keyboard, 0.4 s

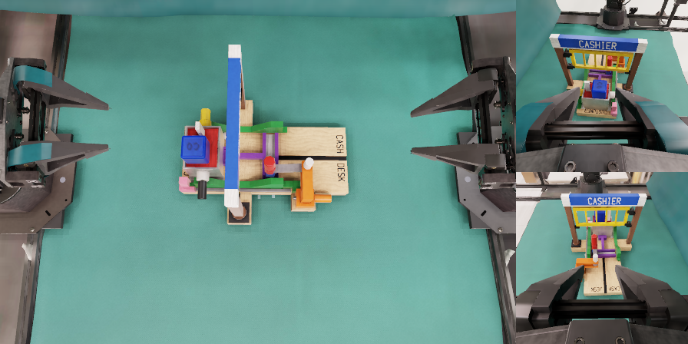R 209 431 149, -89 45 4, 4 -1 100, 39. L -207 425 154, 93 36 8, 8 0 -100, 49. Camera 673, 0 98 22, 100 0 0

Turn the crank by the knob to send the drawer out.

R> d12 r11 w1 e1 j4
